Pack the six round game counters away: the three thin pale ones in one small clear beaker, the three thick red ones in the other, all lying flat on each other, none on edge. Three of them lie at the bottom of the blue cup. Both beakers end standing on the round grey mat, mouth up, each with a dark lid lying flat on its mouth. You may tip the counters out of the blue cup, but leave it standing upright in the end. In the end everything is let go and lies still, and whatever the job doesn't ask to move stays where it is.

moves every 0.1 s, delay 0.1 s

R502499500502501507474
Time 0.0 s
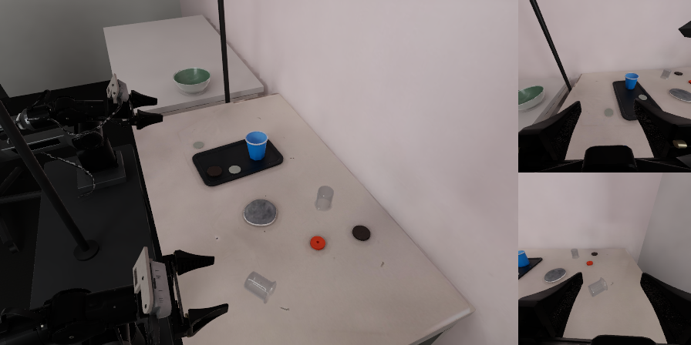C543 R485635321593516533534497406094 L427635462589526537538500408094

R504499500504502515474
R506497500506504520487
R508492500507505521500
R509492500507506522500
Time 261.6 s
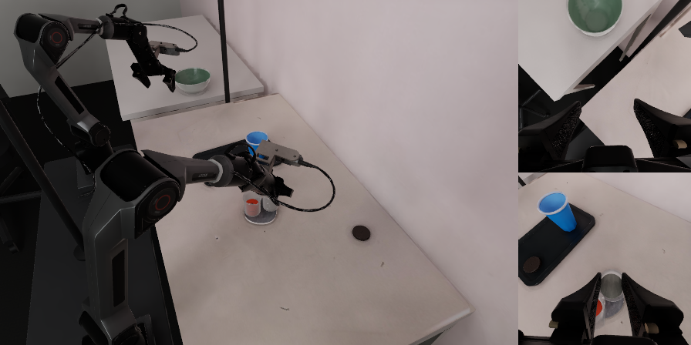C543 R511657402528577557589502454035 L416643509510595530595500469094

R508495506503501498490
R508495506502501498490
R509495505502501498490
R508495505502501498490
R508495505503501498490
R508495506503502498490
R509495505502501498490
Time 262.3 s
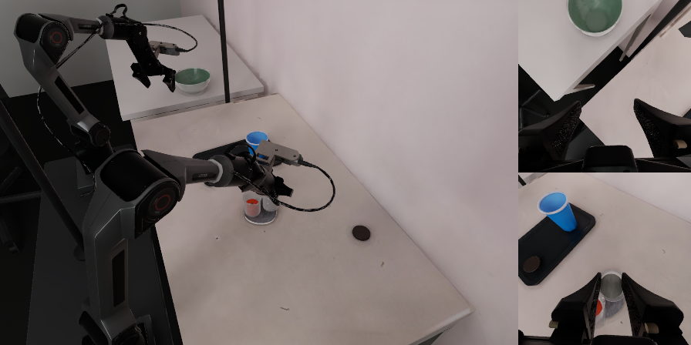C543 R511657402528577557589502455035 L416643509510595530595500469094

R509495505502502498490
R509495505503502498490
R508495505503501498490
R508495506502501498490
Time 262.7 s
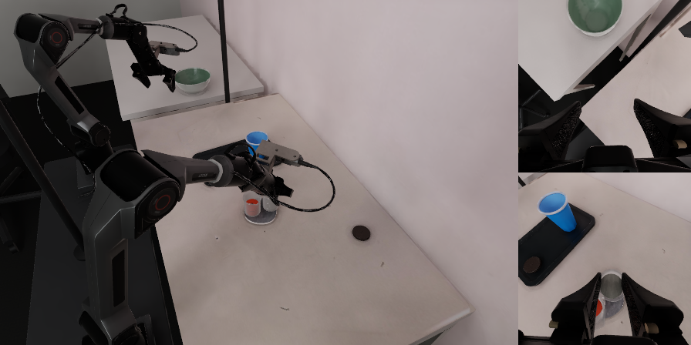C543 R511657402528577557589502454035 L416643509510595530595500469094

R508495505502501498490
R509495505502502498490
R509495505503501498490
R508495505503501498490
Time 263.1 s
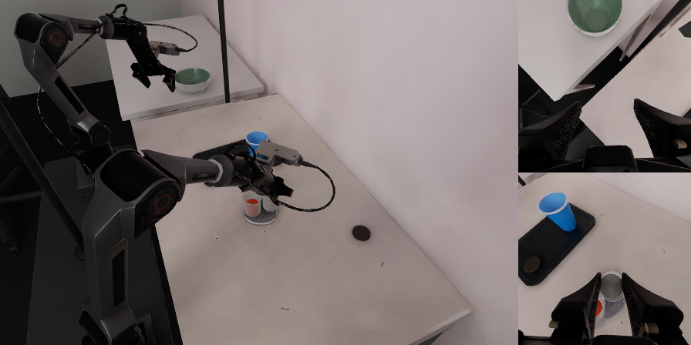C543 R511657402528577557589502454034 L416643509510595530595500469094

R508495505502501498490
R509496505502502498490
R509496505502502498490
R509495505502501498490
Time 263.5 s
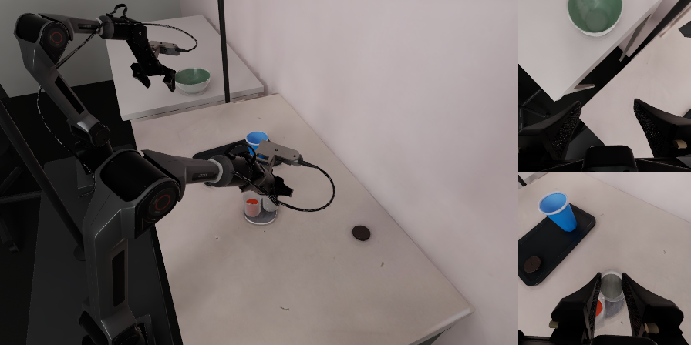C543 R511657402528577557589502454034 L416643509510595530595500469094

R508495505502501498490
R508495506503501498490
R509495506503502498490
R509495505503501498490
R509495505503502498490
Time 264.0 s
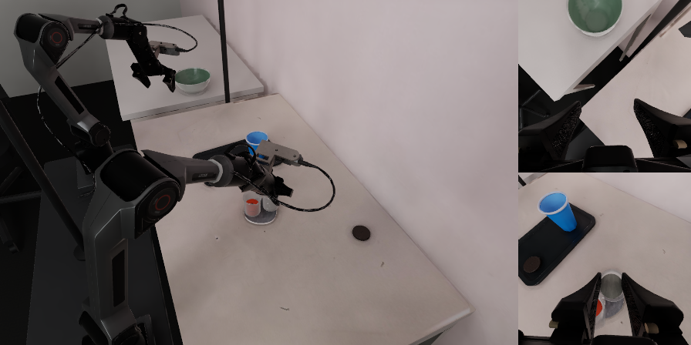C543 R511657402528577557589502455034 L416643509510595530595500469094

R509495505502502498490
R510495505502502498490
R509495505503502498490
R509495506503501498490
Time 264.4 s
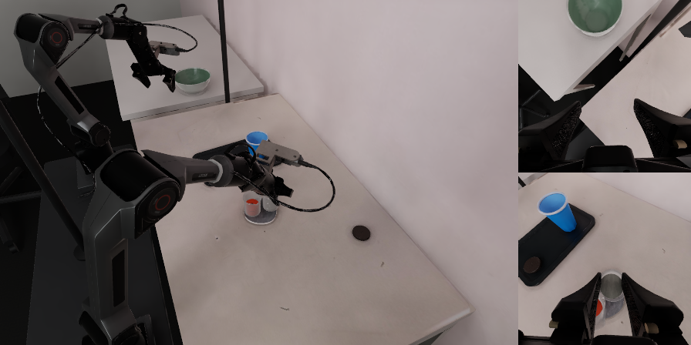C543 R511657402528577557589502454034 L416643509510595530595500469094

R509495506502501498490
R509495505502501498490
R509495505503502498490
R509495505503501498490
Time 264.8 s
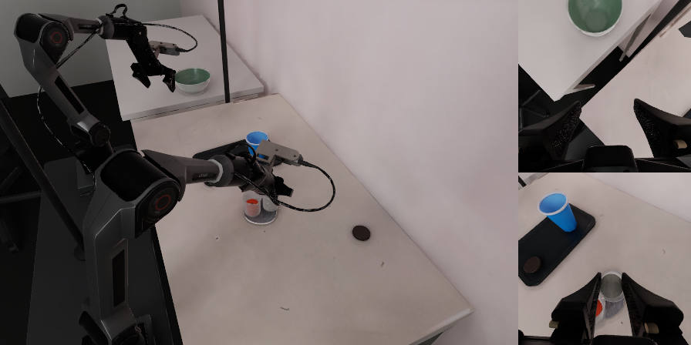C543 R511657402528577557589502454034 L416643509510595530595500469094

R509495505502502498490
R509495505502502498490
R509495505503502498490
R509495505503501498490
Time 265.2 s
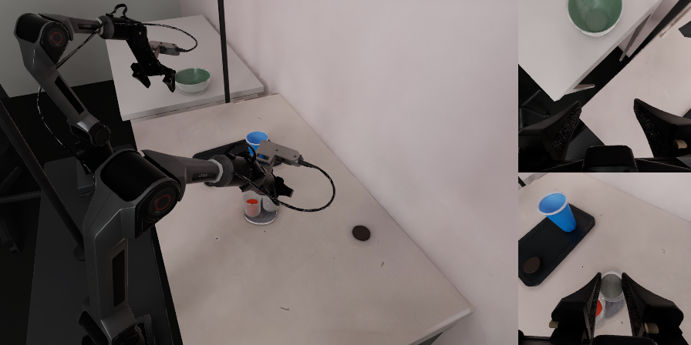C543 R512657402528577557589502454034 L416643509510595530595500469094

R509495505502501498490
R509495505502501498490
R509495505502502498490
R509495505503501498490
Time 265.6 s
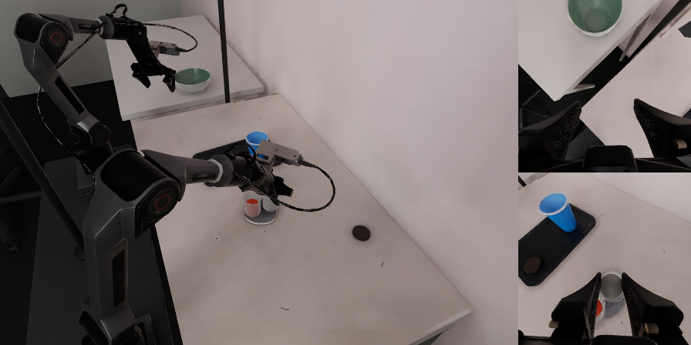C543 R511657402528577557589502454034 L416643509510595530595500469094

R509495505503501498490
R509495505502501497490
R509495505502502498490
R509495505503502498490
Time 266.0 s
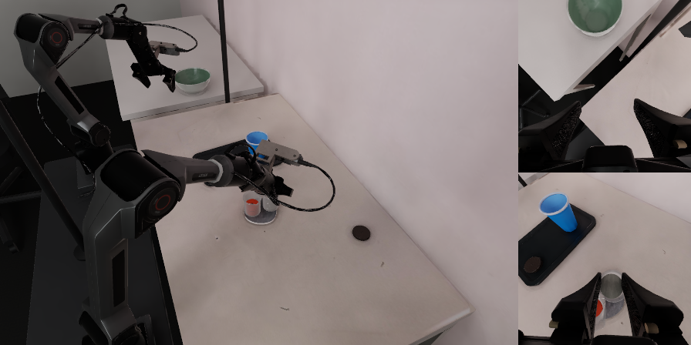C543 R511657402528577557589502454034 L416643509510595530595500469094

R509495505503502498490
R509495505502501498490
R509495505502502498490
R509495505503502498490
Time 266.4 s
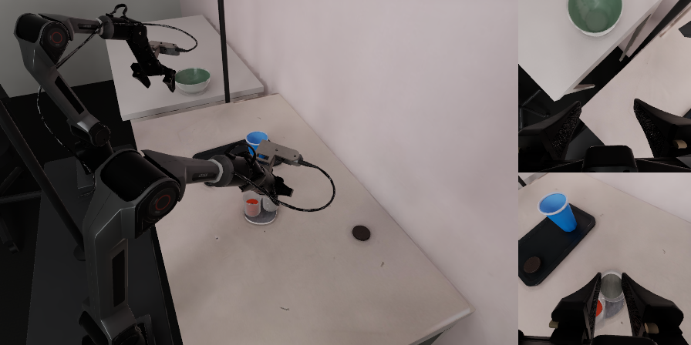C543 R511657402528577557589502454034 L416643509510595530595500469094

R509495505503502498490
R509495505503501498490
R509495505502501498490
R509495505502501498490
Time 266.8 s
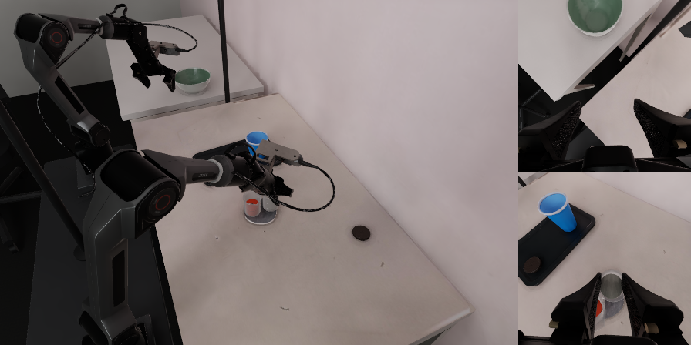C543 R511657402528577557589502454034 L416643509510595530595500469094

R509495505502502498490
R509495504503502498490
R509495505503502498490
R509495505502501498490
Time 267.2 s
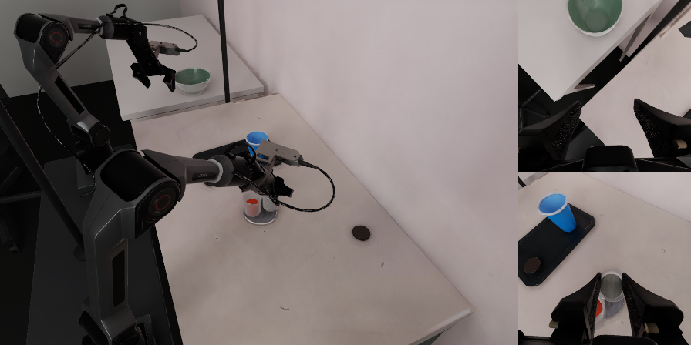C543 R511657402528577557589502454034 L416643509510595530595500469094

R509495505502501498490
R509495505502501498490
R509495505503502498490
R509495505503502498490
R509495505503502498490
R509495505502501498490
R509495505502501498490
R509495505502501498490
R509495505503502498490
R509495505503502498490
R509495505503502498490
R509495505502501498490
R509495505502501498490
R509495505502501498490
R509495505503502498490
R509495505503502498490
R509495505503502498490
R509495505502501498490
R509495505502501498490
R510495504502501498490
R510495504502502498490
R510495505502502498490
R509494505503501498490
R509494505503501498490
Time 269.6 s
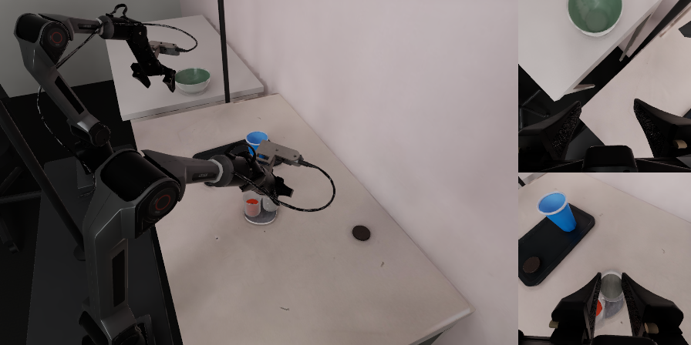C543 R512657402528577557589502454034 L416643509510595530595500469094

R509495505502501497490
R509495505502502498490
R509495504503502498490
R509495504503502498490
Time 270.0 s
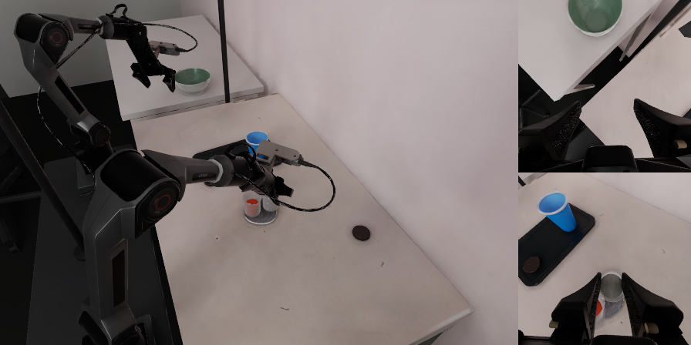C543 R512657402528577557589502454034 L416643509510595530595500469094

R509495505503501498490
R509495505502501498490
R509495504502502498490
R510495504502502498490
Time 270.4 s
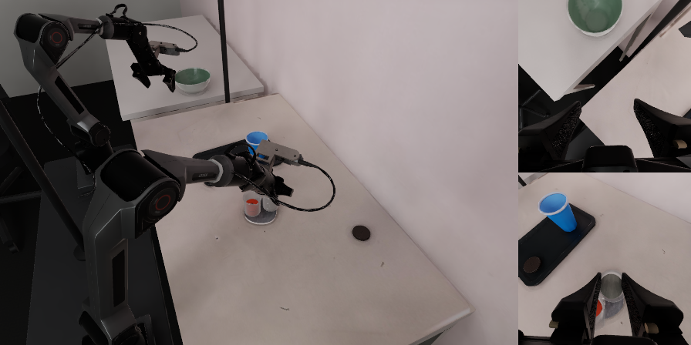C543 R512657402528577557589502455034 L416643509510595530595500469094

R510495504503502498490
R509495505503501498490
R509495505502501498490
R509495505502502498490
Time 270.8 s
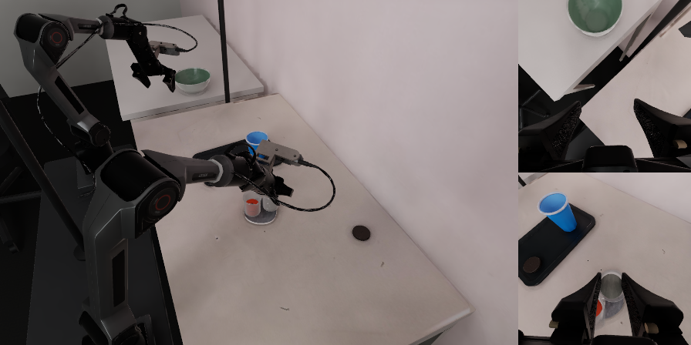C543 R512657402528577557589502455034 L416643509510595530595500469094

R509495504503502498490
R510495504503502498490
R509495505502501498490
R509495505502501498490
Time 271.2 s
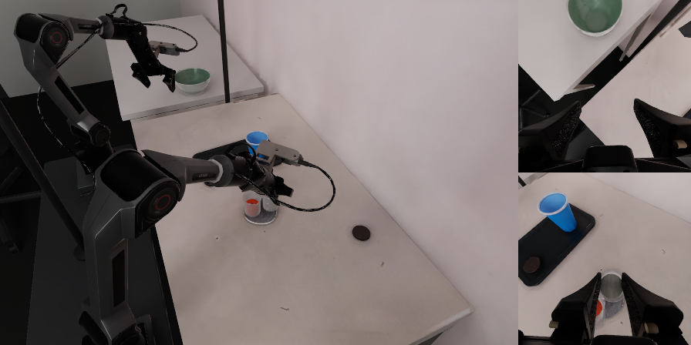C543 R512657402528577557589502454034 L416643509510595530595500469094

R509495504502502498490
R510495504503502498490
R510495504503502498490
R509495505502501498490
R509495505502501498490
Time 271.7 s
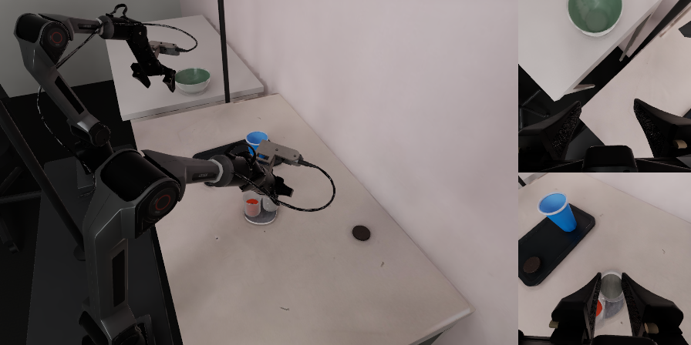C543 R512657402528577557589502454034 L416643509510595530595500469094

R509495505502502498490
R510495504503502498490
R510495504503502498490
R510495504503501498490
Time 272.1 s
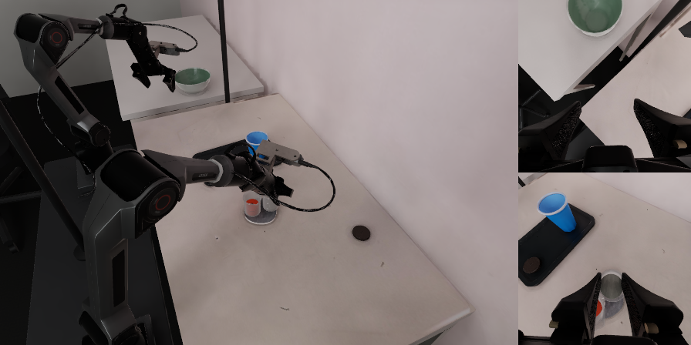C543 R512657402528577557589502454034 L416643509510595530595500469094

R509495504502501498490
R509495504502502498490
R509495504502502498490
R509495504503502498490
